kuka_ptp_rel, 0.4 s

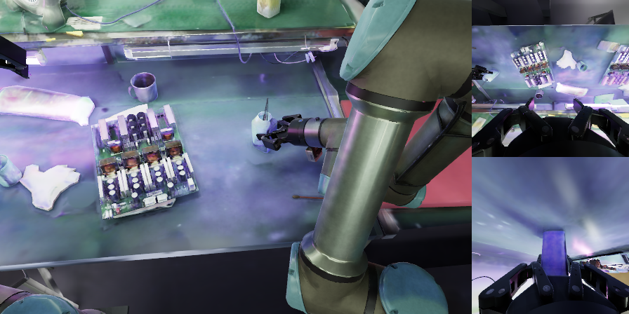R joints 69 -61 143 -201 -40 -54, 526 -147 64, 57 60 -56, -73 68 -1, 54. L joints 72 -128 112 -104 -83 -14, 371 363 438, 50 -2 -87, 2 100 -1, 88. Camera -106 6 801, 59 -6 -80, -9 -100 1

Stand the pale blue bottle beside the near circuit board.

R: PTP_REL {A1 -0.15, A2 0.25, A3 -0.06, A4 -0.04, A5 0.38, A6 -0.10}
R: GRIP(87.6)
